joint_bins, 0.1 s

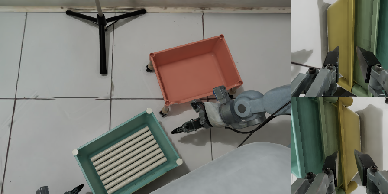R joints -27 20 -72 102 107 -8 -14, 235 -147 144, 18 71 -68, 3 -70 -72, 25. L joints 102 -38 -27 -92 -71 39 32, 209 248 132, 25 -71 -65, 3 -67 74, 25. Camera 116 35 1197, 26 -13 -96, -44 -90 0

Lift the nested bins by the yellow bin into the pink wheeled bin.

127 130 128 124 128 128 124 62 127 134 134 128 122 122 126 61
